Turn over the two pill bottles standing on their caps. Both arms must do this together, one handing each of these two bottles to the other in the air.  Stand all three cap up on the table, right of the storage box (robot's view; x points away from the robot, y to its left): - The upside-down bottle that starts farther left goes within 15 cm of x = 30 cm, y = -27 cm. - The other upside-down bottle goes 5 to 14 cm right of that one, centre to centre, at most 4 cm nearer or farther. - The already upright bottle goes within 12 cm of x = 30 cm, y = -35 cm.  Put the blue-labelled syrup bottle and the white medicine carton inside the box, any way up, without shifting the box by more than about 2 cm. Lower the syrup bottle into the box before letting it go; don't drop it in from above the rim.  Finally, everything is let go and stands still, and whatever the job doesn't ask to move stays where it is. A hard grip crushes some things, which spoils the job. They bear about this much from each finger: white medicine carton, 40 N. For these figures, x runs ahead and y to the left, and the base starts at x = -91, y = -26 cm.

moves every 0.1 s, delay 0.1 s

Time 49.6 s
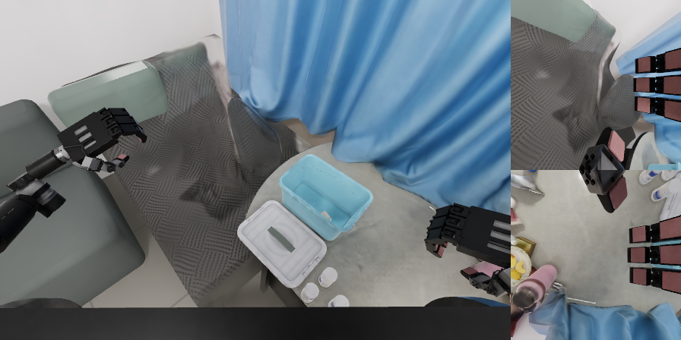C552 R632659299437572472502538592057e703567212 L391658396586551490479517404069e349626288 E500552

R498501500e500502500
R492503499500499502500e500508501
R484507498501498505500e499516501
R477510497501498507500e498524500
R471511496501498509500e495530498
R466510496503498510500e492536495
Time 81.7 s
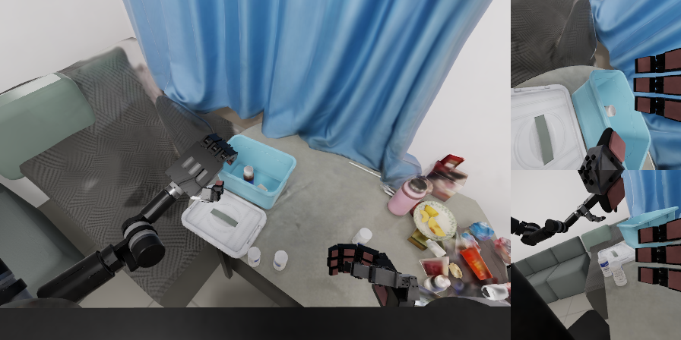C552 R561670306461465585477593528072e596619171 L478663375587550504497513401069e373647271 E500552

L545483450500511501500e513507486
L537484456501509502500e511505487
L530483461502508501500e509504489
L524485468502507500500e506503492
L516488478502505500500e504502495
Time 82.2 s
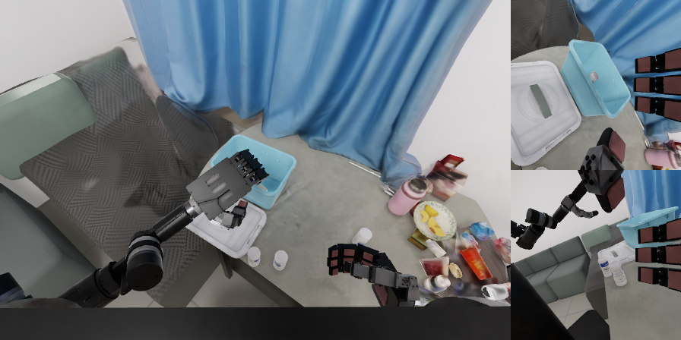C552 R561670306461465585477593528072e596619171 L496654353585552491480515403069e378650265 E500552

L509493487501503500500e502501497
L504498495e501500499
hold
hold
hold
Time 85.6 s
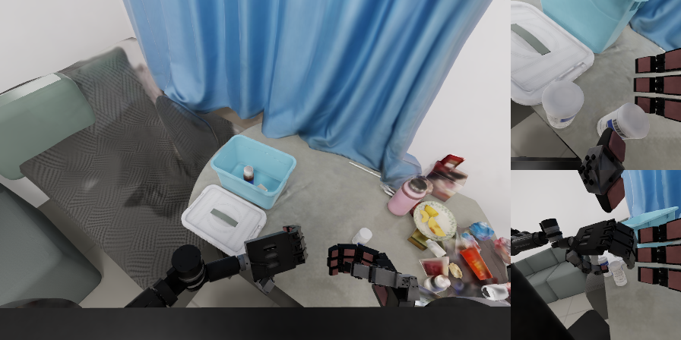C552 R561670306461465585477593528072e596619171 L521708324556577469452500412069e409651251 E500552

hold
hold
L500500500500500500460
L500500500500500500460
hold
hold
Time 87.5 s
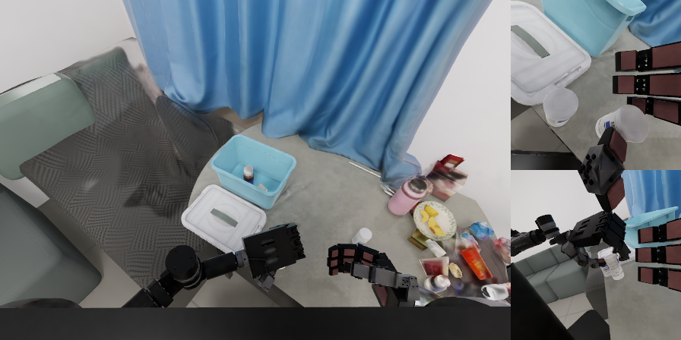C552 R561670306461465585477593528072e596619171 L521699324564569467455499411030e407651249 E500552

L499491500490496486500
L499492500490496486500
L500492500490495485500
L500492500490495485500
L500491500490495486500
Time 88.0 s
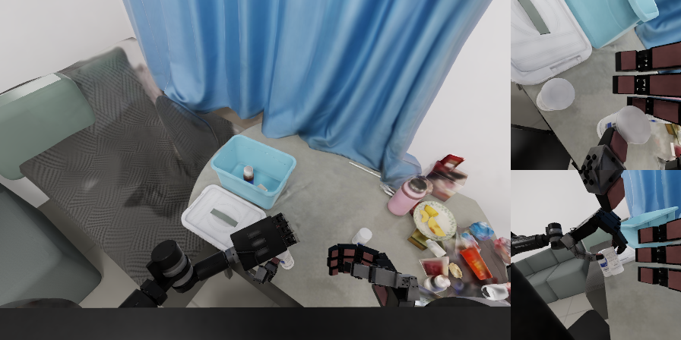C552 R561670306461465585477593528072e596619171 L521694324583542462461494408030e408651245 E500552

L500490501490495486500
L499488501490496486500
L499487502490496486500
L499485504490495486500
L499483504490495486500
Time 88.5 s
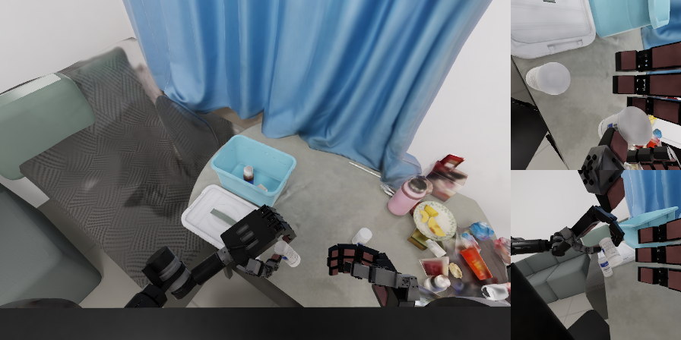C552 R561670306461465585477593528072e596619171 L521687326593511465467486407030e412650243 E500552

L499478506491495486500
L499475508491495486500
L498467512491496486500e502499497
L498460516491496486500e501500496
L497456517491496486500
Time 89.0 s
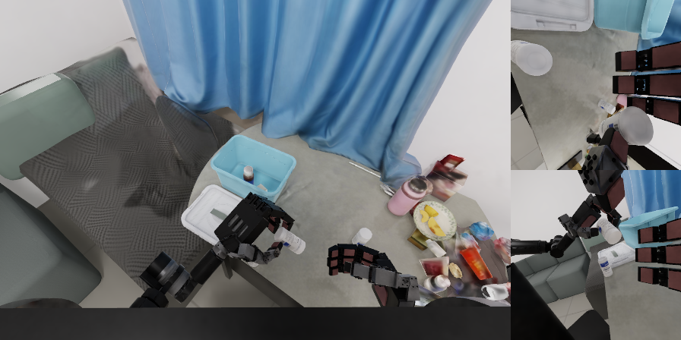C552 R561670306461465585477593528072e596619171 L520671331594480474470478407030e415649240 E500552

L497453518491495486500
L498473511495497492500
L500494502
hold
hold
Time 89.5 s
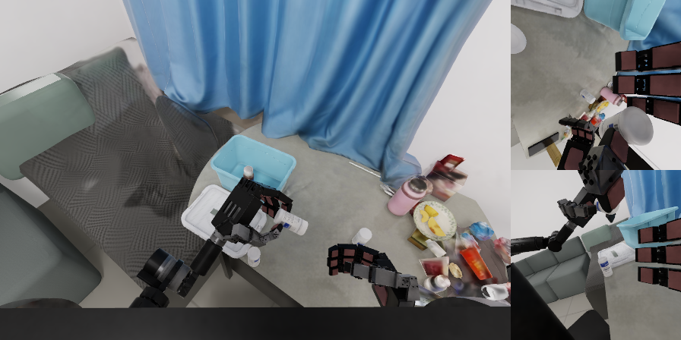C552 R561670306461465585477593528072e595620171 L519659336592466480470474408030e417648238 E500552

hold
R497500501e499501501
R488499504500498501500e498505504
R479498507499496502500e498510509
R474498511499497503500e497513513
R472498514500497501500e496516516
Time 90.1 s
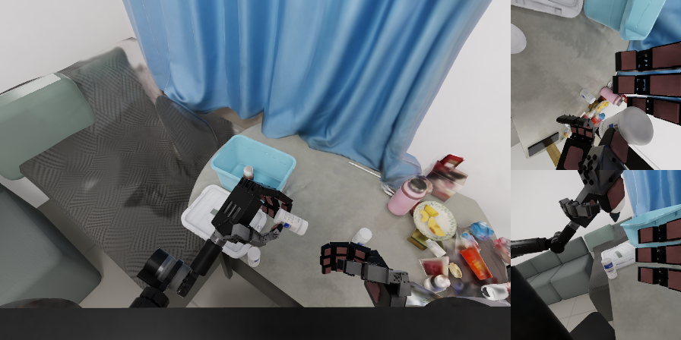C552 R553670309460465584473593526072e595623174 L519659336592466480470474408030e417648238 E500552

R474497517500497499500e496518518
R479496520e496518520
R485494521500501499500e496517520
R492492522501503498500e497515519
R497491520502504498500e497513516
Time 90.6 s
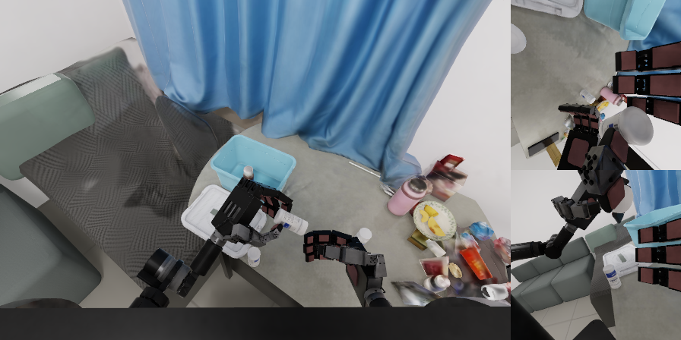C552 R544668320459466585475593526072e593631183 L519659336592466480470474408030e417648238 E500552

R499492516502503498500e498509513
R500495510e498506508
R500498504e499502503
hold
hold
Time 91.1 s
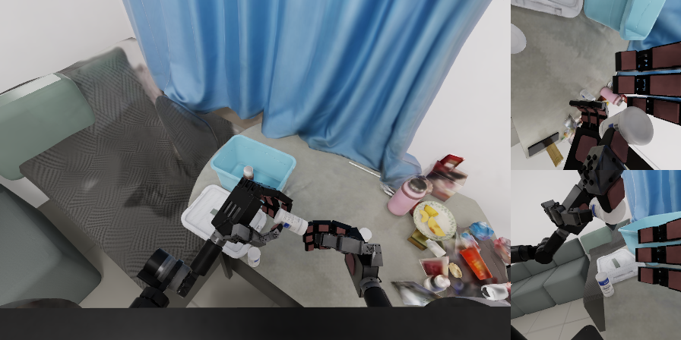C552 R544666324461465585477593528072e591635189 L519659336592466480470474408030e417648238 E500552

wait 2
R488494506e489501506
R466483516501497499500e476506519
R461479518502495499500e477507522
R480488510e489504512
R496497502
hold
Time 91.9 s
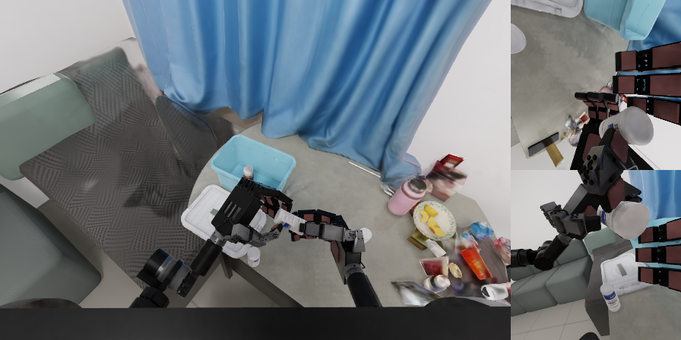C552 R532660330457464583477593529072e585636194 L519659336592466480470474408030e417648238 E500552

hold
hold
R499500500500500500460
R500500500500500500460
hold
hold
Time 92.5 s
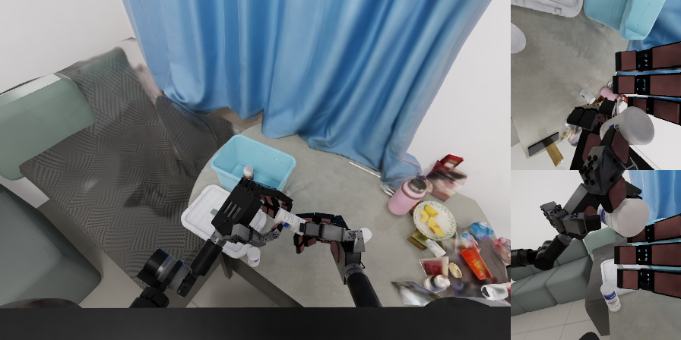C552 R532660329457464583477593528032e585636194 L519659336592466480470474408030e417648238 E500552

hold
hold
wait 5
L499500500500500500540
L499500500500500500540
L500500500500500500514
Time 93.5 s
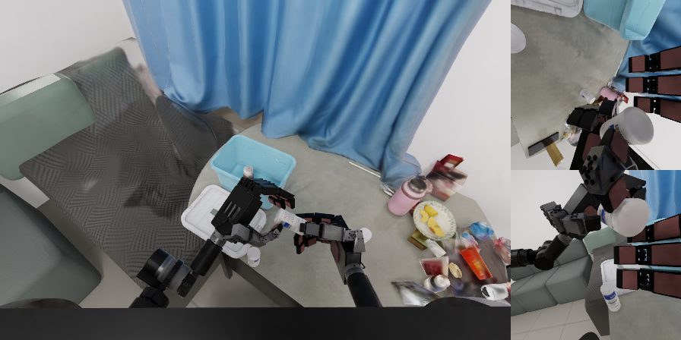C552 R532660329457464583477593528033e585636194 L519659336592466480470474408070e417648238 E500552

hold
hold
hold
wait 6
L489491504
L477481507
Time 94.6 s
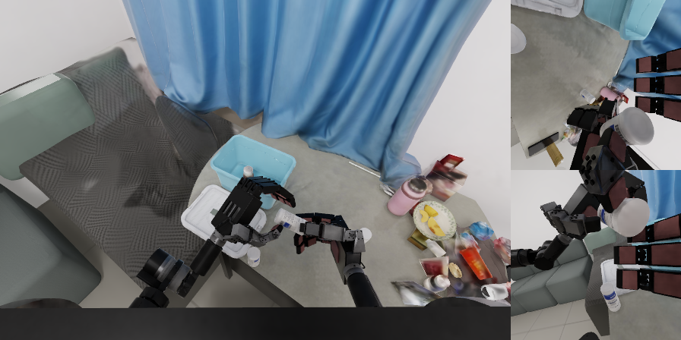C552 R532660329457464583477593528033e585636194 L517657336592466480470474408070e415649238 E500552

L473479507
L474479507
L485489504
L496498501
hold
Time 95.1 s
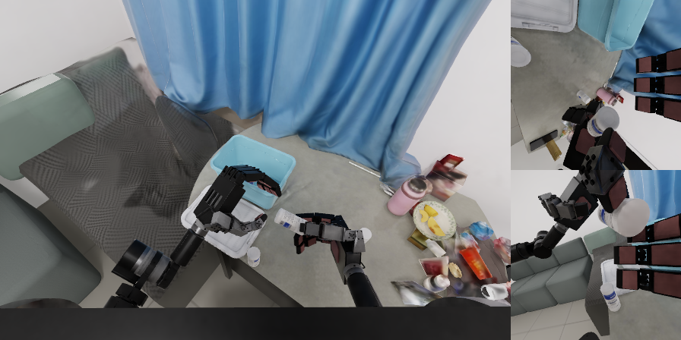C552 R532660329457464583477593528033e586637195 L508649339592466480470474408070e406651237 E500552

hold
R499499501502498498500e502502502
R497499505508494491500e512509508
R495500510515488482500e526518518
R492503513522482473500e539524527
R494509514528478467500e550526536
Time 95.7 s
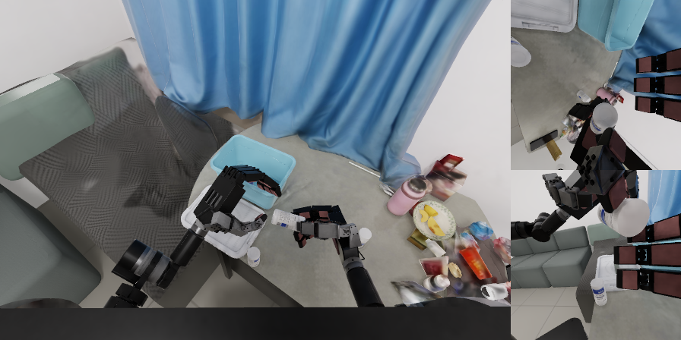C552 R530660333434462565495589546033e597643202 L508649339592466480470474408070e406651237 E500552

R498518513531475461500e559524543
R506529513532473456500e564519549
R519541515532472453500e567512553
R536550518530473453500e568503553
R553556521526474453500e565494550
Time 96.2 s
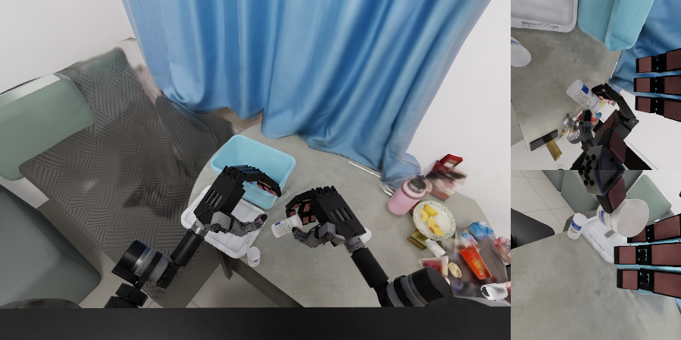C552 R537678340401514509514539591033e627650225 L508649339592466480470474408070e406651237 E500552

R567555523522477454500e563488547
R576549524517481458500e554483538
R574539522512485466500e543483529
R562527518508489474500e531485520
R539514511504494485500e518491511
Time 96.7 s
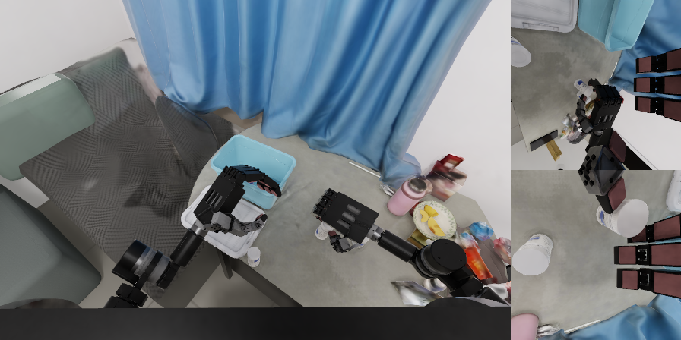C552 R572702351434575492496507600033e652645243 L508649339592466480470474408070e406651237 E500552

R515504505502498494500e507496504
R503501501
hold
hold
hold
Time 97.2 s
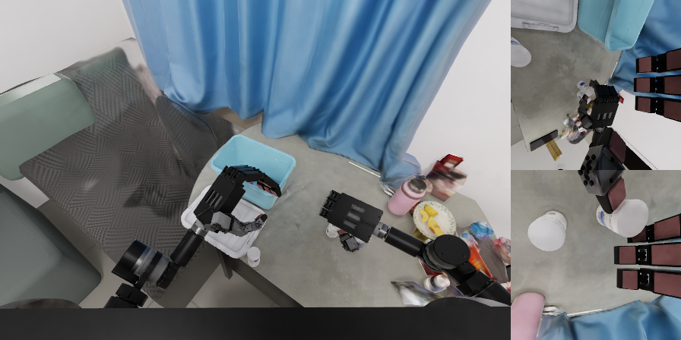C552 R576703352438578492494506600033e655643245 L508649339592466480470474408070e406651237 E500552

hold
R500504500500500501500e498501499
R500512499499500502500e493504499
R499516499498500504500e489505498
R498512499498500504500e490504499
R499505500e496502499
hold
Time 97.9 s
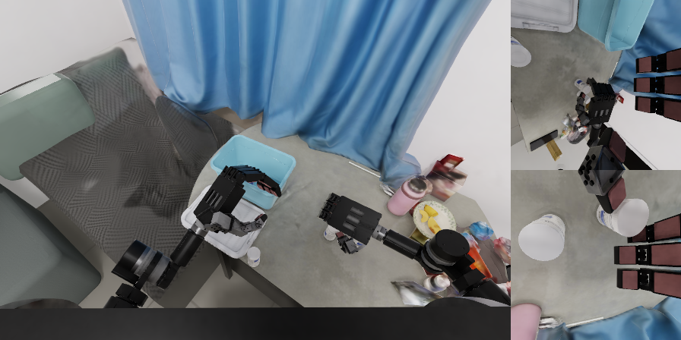C552 R576708352435575490494507600033e652645245 L508649339592466480470474408070e406651237 E500552

hold
hold
hold
R500500500500500500540
R500500500500500500540
R500500500500500500514
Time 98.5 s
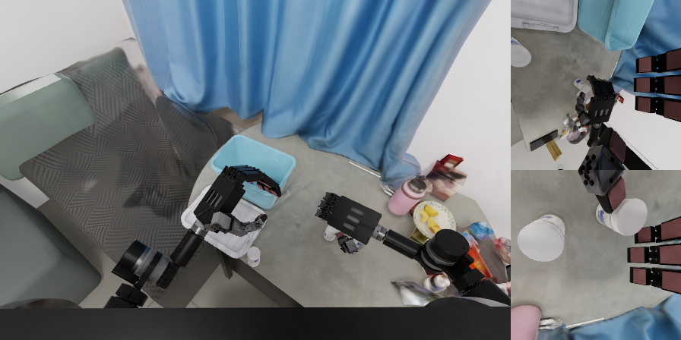C552 R576708352435575490494507600072e652644245 L508649339592466480470474408070e406651237 E500552

hold
hold
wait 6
R500485498
R500470497
R502471497499502502500
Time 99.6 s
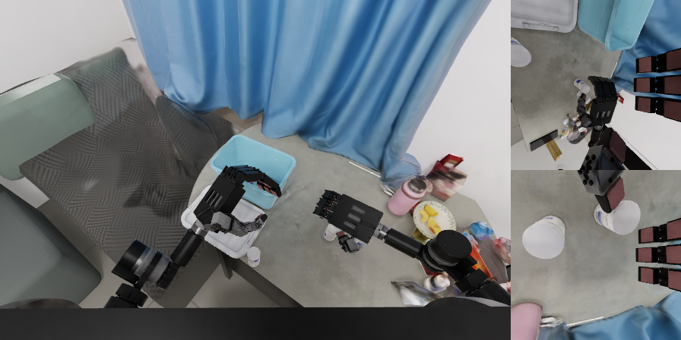C552 R575702351434575490494508599073e654643245 L508649339592466480470474408070e406651237 E500552

R502476497498504505500
R502488498499503503500
R501497499
R500500499
hold
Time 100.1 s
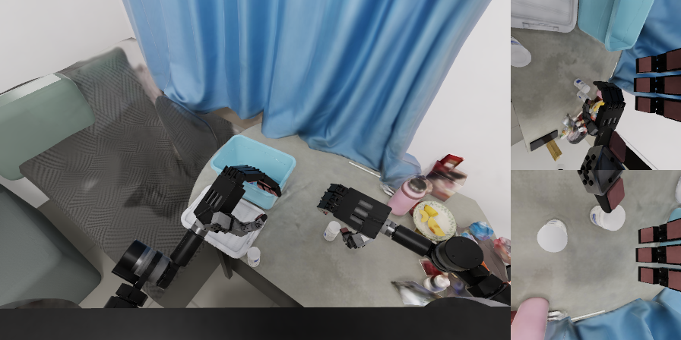C552 R576696351431572492498510600073e657642243 L508649339592466480470474408070e406651237 E500552

hold
R491497497498501504500e496502498
R467488489495505514500e485509490
R442474480491511527500e469516477
R428462473484517539500e454519464
R428452471478523547500e442518452
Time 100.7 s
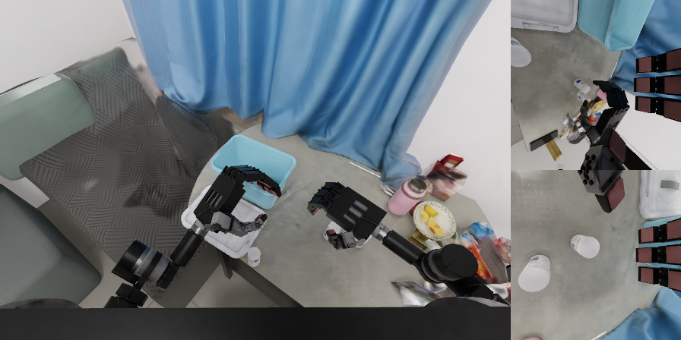C552 R554685343408539497507526596073e645645233 L508649339592466480470474408070e406651237 E500552

R442448474473528551500e433512442
R463453477468531553500e428502436
R483466480465532552500e422490431
R500480482464532549500e426480436
R510494481466530542500e435472446
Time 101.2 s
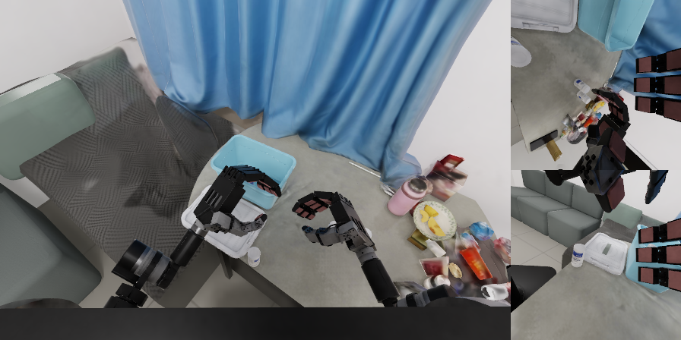C552 R539664332425463554500583556073e612646205 L508649339592466480470474408070e406651237 E500552

R513503480470526535500e445470457
R511506482477520526500e459474469
R508505488486511515500e476483483
R503502495495504505500e491493494
hold
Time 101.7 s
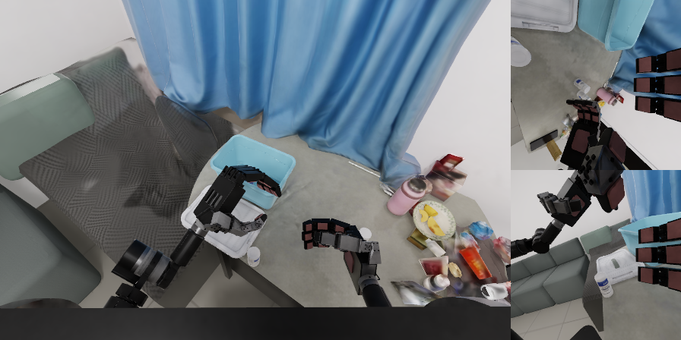C552 R544666325462465585477593528073e592635189 L508649339592466480470474408070e406651237 E500552

hold
hold
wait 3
L502502497502501503500e497501502
L509508490506505509500e491502508
L516519481512510516500e484503516
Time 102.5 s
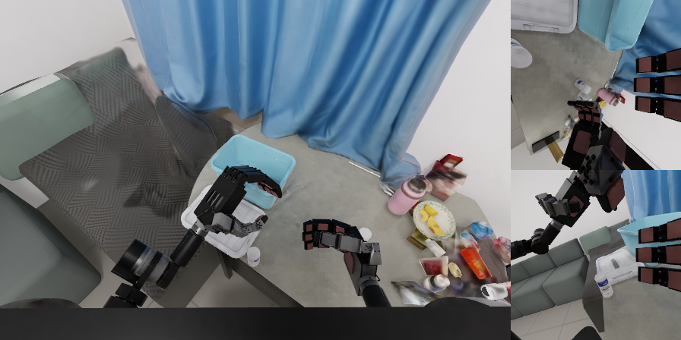C552 R543666325462465585477593528073e591635188 L510651337593473475469476408070e403652240 E500552

L516531476518513523500e478504522
L509542476521514528500e472503527
L499551480524514531500e467502531
L487556486525514532500e466499532
L476556495525513531500e466497531
